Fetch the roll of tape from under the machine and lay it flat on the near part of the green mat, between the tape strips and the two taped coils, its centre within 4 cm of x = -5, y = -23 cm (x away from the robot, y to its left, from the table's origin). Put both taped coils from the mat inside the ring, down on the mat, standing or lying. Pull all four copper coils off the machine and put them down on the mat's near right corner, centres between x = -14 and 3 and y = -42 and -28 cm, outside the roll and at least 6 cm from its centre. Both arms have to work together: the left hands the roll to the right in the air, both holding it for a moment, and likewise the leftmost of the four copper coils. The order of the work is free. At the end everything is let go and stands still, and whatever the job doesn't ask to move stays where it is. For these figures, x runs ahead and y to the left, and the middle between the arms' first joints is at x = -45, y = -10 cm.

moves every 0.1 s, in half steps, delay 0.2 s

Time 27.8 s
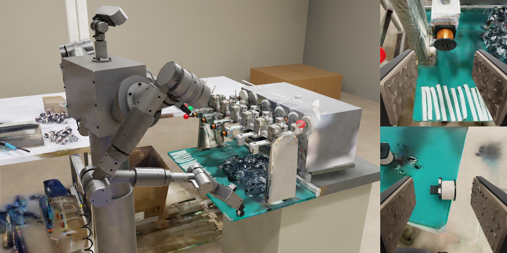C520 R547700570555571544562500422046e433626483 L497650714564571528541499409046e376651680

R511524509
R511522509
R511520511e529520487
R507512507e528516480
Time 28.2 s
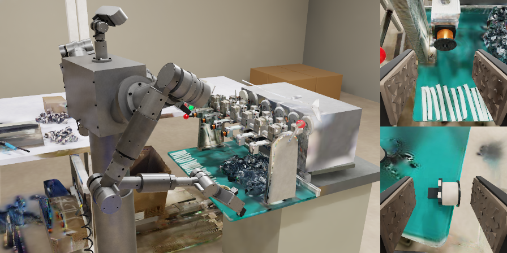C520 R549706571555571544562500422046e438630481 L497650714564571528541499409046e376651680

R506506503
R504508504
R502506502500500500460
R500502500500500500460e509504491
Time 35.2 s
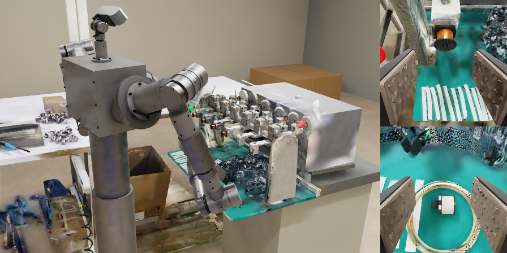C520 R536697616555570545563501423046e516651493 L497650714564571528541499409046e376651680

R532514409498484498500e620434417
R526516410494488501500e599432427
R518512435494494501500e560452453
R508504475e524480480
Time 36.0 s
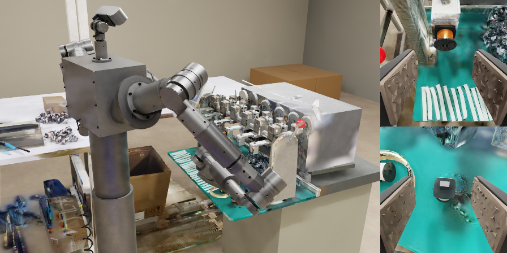C520 R544700595549571551572500431046e543637474 L497650714564571528541499409046e376651680

R506508505
R509516509
R511520509
R511520509
R511518509
R509518511
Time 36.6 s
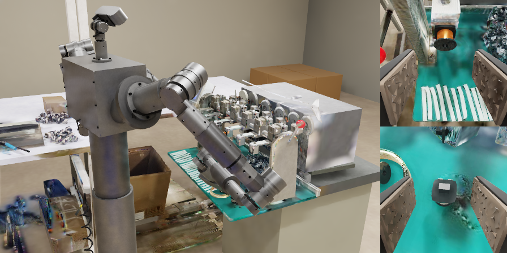C520 R545703596549571551572500431046e543637475 L497650714564571528541499409046e376651680

R505512507
R504508504
R504508504
R504504504500500500460
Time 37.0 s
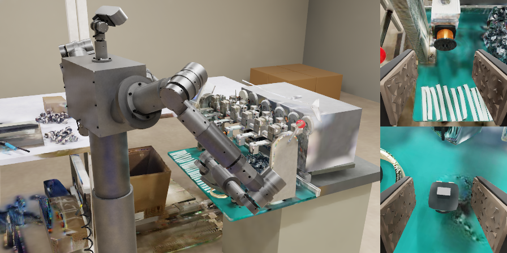C520 R547706598549571551572500431046e543638476 L497650714564571528541499409046e376651680

R500502502500500500460
R500500500500500500473
R500500500500500500477
R500500500500500500477
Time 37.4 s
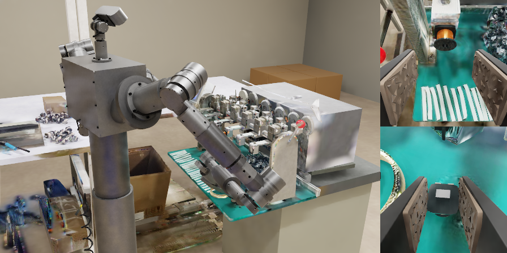C520 R547707598549571551572500431024e543638476 L497650714564571528541499409046e376651680

R500500500500500500477
R498488498
R496476498
R494472499
R494472497
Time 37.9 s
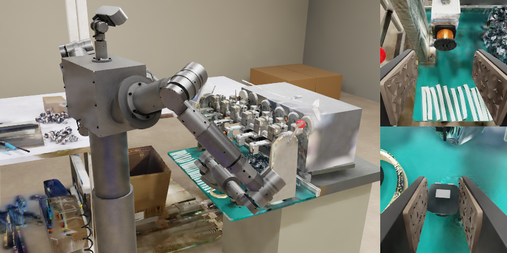C520 R547706598549571551572500431024e543638476 L497650714564571528541499409046e376651680

R496472498
R496472498
R496474498
R498486500
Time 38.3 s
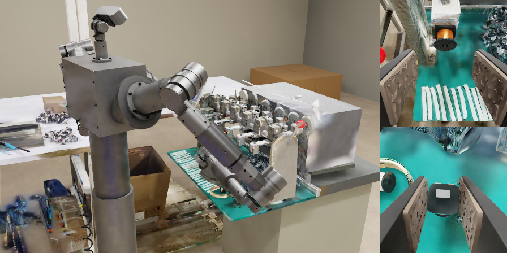C520 R546700598549571551572501430024e544637476 L497650714564571528541499409046e376651680

hold
hold
hold
R491504509e488510505
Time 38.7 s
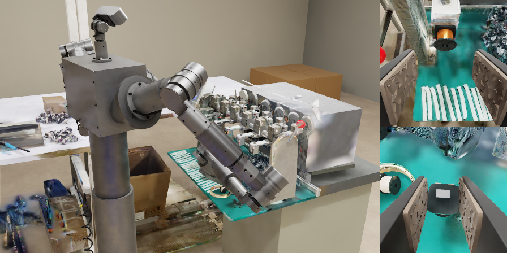C520 R545697598549571551572501430024e544638477 L497650714564571528541499409046e376651680

R473510534502500498490e458532522
R449516558e424552539
R432520566e403558547
R434518558e405548546
R452512538500500502490e433530530
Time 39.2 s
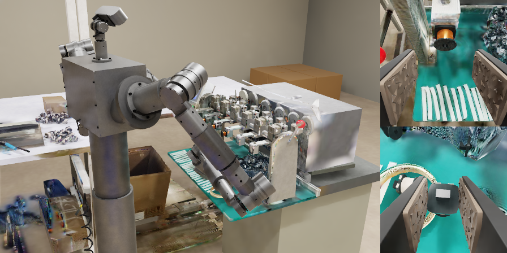C520 R539699606550570552572500430024e535644482 L497650714564571528541499409046e376651680

R479506514e471512513
R496502504
hold
hold
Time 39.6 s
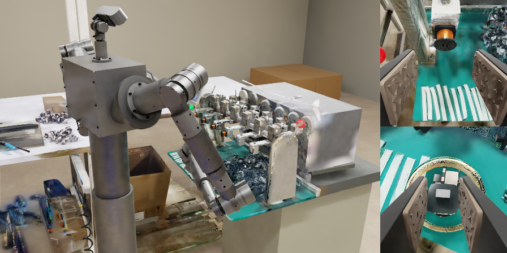C520 R531701613549570552572501431024e523650487 L497650714564571528541499409046e376651680

hold
R500508498
R500514500
R500516500
R500518500
R500516500
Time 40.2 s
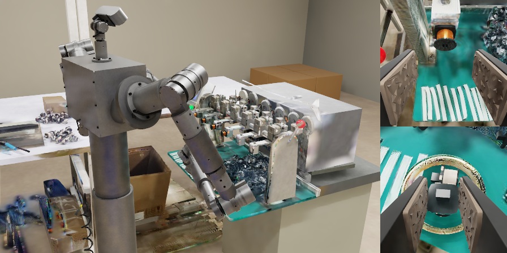C520 R531703613549570552572500431024e523650487 L497650714564571528541499409046e376651680

R500512500
R500506500500500500514
R500502500500500500510
hold
